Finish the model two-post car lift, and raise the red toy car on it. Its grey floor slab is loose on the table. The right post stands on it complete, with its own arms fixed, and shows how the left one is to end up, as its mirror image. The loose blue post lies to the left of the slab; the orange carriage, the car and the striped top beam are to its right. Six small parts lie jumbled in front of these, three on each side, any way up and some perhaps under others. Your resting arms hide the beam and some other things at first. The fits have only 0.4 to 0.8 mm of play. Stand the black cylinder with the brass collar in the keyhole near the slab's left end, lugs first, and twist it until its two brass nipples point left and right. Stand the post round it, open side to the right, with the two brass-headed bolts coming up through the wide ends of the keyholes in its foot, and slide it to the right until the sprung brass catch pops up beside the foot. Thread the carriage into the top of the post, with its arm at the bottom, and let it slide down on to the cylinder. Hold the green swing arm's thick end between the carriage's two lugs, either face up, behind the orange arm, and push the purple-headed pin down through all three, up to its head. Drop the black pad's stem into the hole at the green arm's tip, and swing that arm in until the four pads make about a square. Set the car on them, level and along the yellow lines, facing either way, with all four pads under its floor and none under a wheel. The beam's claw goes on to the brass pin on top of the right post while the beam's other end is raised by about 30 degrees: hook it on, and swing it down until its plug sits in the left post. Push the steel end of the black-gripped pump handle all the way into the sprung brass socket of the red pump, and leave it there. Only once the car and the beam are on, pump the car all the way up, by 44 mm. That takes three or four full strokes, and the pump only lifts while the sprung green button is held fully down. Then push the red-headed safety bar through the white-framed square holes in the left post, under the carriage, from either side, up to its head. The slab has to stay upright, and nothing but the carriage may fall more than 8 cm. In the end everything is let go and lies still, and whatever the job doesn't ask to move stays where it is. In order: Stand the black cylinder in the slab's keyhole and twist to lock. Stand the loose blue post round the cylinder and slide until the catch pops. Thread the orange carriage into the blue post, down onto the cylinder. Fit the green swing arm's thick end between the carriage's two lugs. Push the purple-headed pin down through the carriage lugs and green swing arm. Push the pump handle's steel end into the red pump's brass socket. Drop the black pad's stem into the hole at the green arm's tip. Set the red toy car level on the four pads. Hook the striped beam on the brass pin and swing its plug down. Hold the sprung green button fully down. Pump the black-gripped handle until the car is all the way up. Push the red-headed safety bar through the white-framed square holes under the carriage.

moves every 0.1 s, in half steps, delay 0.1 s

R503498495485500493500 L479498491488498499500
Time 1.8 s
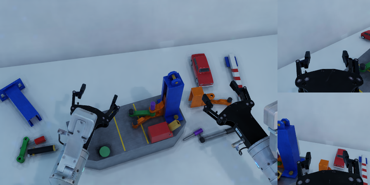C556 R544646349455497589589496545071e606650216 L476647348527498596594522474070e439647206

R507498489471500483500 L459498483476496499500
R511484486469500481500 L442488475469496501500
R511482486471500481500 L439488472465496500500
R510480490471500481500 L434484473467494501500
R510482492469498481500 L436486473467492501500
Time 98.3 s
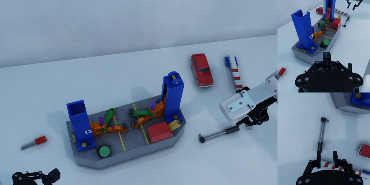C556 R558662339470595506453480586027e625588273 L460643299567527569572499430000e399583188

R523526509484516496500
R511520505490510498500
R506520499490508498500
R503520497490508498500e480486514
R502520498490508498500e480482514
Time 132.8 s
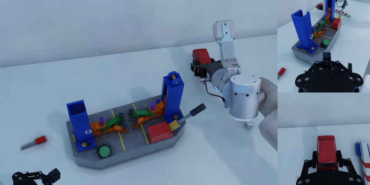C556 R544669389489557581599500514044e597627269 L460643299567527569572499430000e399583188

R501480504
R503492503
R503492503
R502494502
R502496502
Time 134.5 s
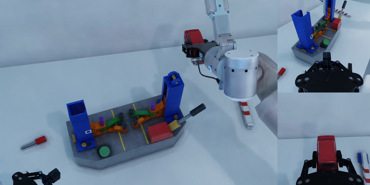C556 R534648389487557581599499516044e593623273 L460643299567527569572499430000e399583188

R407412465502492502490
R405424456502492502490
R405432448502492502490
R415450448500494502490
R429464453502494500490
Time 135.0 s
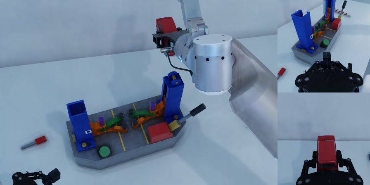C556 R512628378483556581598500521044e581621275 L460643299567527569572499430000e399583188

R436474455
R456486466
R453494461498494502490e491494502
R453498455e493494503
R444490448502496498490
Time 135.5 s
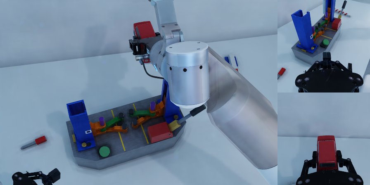C556 R500625368481557580597500523044e574621275 L460643299567527569572499430000e399583188

R457492462
R459508456500494500490
R462520448e496512491
R451526436500494500490e494514490
R467518456
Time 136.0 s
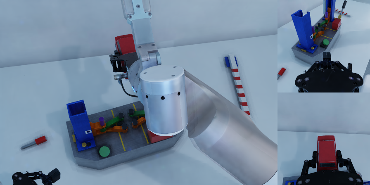C556 R490625356478555580597500526044e571623273 L460643299567527569572499430000e399583188

R479532458
R486548454500496500490
R482562445498494498490e518528482
R492544463e516514491
R504546474
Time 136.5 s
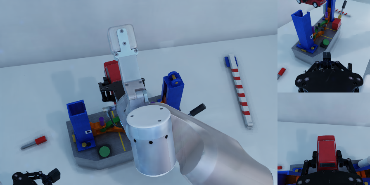C556 R486634347476556580596500528044e573627270 L460643299567527569572499430000e399583188

R511552478502498500490
R512560476
R511548480498496498490
R508534483
R508528490
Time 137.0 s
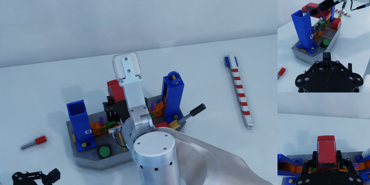C556 R488644342475555579595500530044e578632267 L460643299567527569572499430000e399583188

R508526492
R508524494
R505520495
R505518495
R505518495
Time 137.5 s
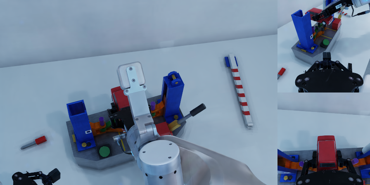C556 R490649341475555579595500530044e581633265 L460643299567527569572499430000e399583188

R505518495
R503514495500498500490
R501508496
R500504498
hold
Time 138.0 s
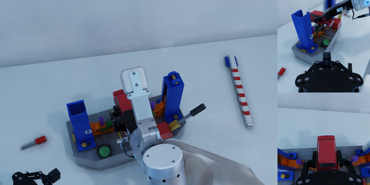C556 R491651340474555579595500531044e583634265 L460643299567527569572499430000e399583188

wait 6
R500508498
R500514498
R502518498498498498490
R502518500
R502514502
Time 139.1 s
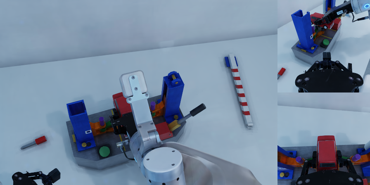C556 R491654340474556579595500532044e583634264 L460643299567527569572499430000e399583188

R502510502
R502508500
R502510500
R502512500e494508490
R502508500e494508490
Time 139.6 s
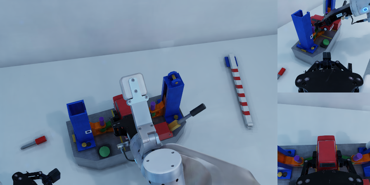C556 R491655340474556579595499532044e584635264 L460643299567527569572499430000e399583188

R500504500
hold
hold
hold
R500500500500500500514
R500500500500500500512
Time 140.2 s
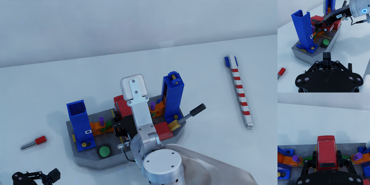C556 R491656340474556579595499532044e583636263 L460643299567527569572499430000e399583188

R500500500500500500511
hold
hold
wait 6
R503484486
R509466471
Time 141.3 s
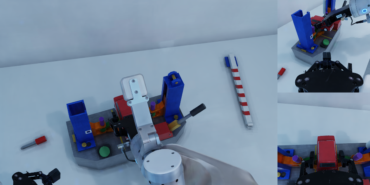C556 R491655339474556579595499532055e584636263 L460643299567527569572499430000e399583188

R510448465
R513440468499498504500
R517414479500496508500
R525394489502496511500e499504494
R540384505506496512500e505502497
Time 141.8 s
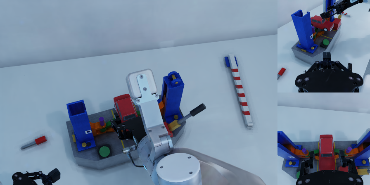C556 R495637333470555578594502534055e585636262 L460643299567527569572499430000e399583188

R549392509507498514500
R565410539510502510500
R570426563509506506500
R574452564508508502494
R569472550506508501494
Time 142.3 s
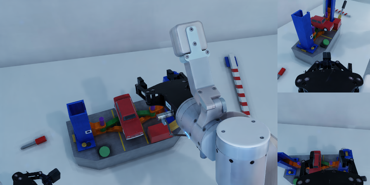C556 R507618340466548581594507535054e590634264 L460643299567527569572499430000e399583188

R568484544504508499500
R547488529
R550496526500506498500
R560504526500506498500e551480501
R573506533500510498500e562478500
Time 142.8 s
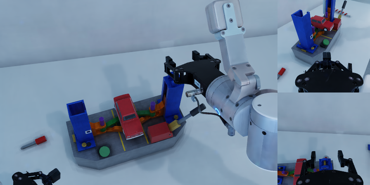C556 R522616349471547583595507530050e599631264 L460643299567527569572499430000e399583188

R552504522501508496500
R549510517499506496495
R560518518497506497495
R575524521495508497500
R552518514497506497500
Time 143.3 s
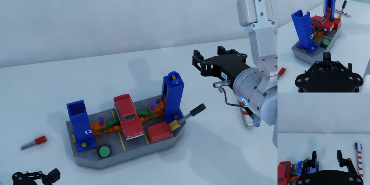C556 R537619354477549584597504524045e610628262 L460643299567527569572499430000e399583188

R552522508497508495500e540484488
R558532505493508494500e546484486
R570538508491508494500
R548526507495506497500
R544532514495506497495
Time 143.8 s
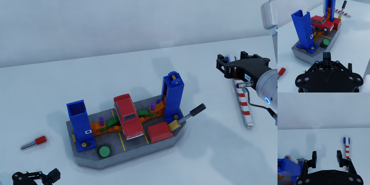C556 R550625356484553583598502518045e618626259 L460643299567527569572499430000e399583188

R545542520493506496495
R559552528489508495500
R539534517493506496500
R535538518493506496500
R534550522490504498500e515488499
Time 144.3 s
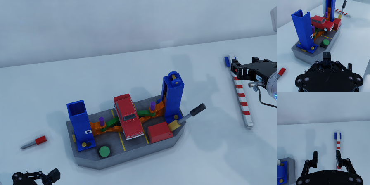C556 R559634361488559580599501514041e621625257 L460643299567527569572499430000e399583188

R544564524488506497500e515486499
R533540518493504496500
R525542516491504496495
R525556518488504497495
R526568520488504497500
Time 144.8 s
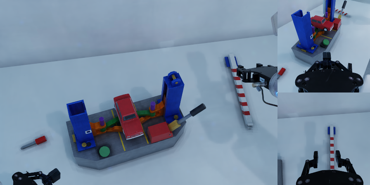C556 R566646365492565575599500511038e623624257 L460643299567527569572499430000e399583188

R517546514492504498500
R512544511492504498500
R508548512490502500500
R508552510490502500500
R506540510492502498500
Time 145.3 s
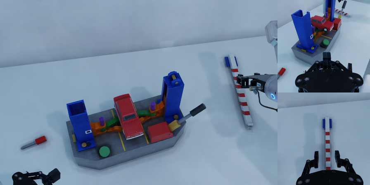C556 R569660368494572569600500509036e621624258 L460643299567527569572499430000e399583188

R505530507494502499500
R503524505494502499500
R501520504
R499516504496502499500
R500514502
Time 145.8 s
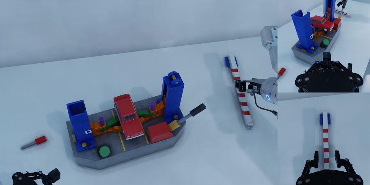C556 R571667370496575566600499507036e618625260 L460643299567527569572499430000e399583188

R500514502496500499500e500492508
R500516502496500499500e500490508
R503512505496502499500
R503506503
hold
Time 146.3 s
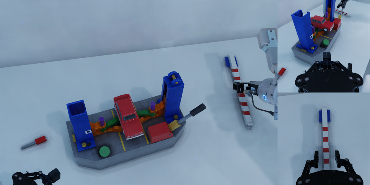C556 R571671370497577563600499506036e617624262 L460643299567527569572499430000e399583188

hold
hold
R498520510
R497540522
R497544522
R498536520
